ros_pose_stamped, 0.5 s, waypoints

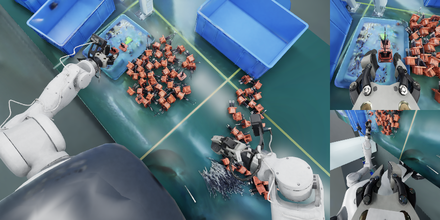R 377 -62 342, -11 76 -63, 2 -64 -77, 10. L 385 573 77, 86 22 -47, 26 -97 2, 42. Camera 203 -10 1034, 17 19 -97, 74 -68 0
right_pose: {position: {x: 0.3772, y: -0.0618, z: 0.3416}, orientation: {x: -0.903, y: -0.035, z: 0.046, w: 0.425}}
right_gripper: {position: 0.0100}
left_pose: {position: {x: 0.3849, y: 0.5733, z: 0.0773}, orientation: {x: -0.848, y: -0.117, z: -0.513, w: 0.060}}
left_gripper: {position: 0.0419}

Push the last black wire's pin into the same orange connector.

right_pose: {position: {x: 0.3777, y: -0.0616, z: 0.3424}, orientation: {x: -0.903, y: -0.036, z: 0.045, w: 0.426}}
right_gripper: {position: 0.0104}
left_pose: {position: {x: 0.3877, y: 0.5779, z: 0.0651}, orientation: {x: -0.848, y: -0.116, z: -0.514, w: 0.060}}
left_gripper: {position: 0.0000}
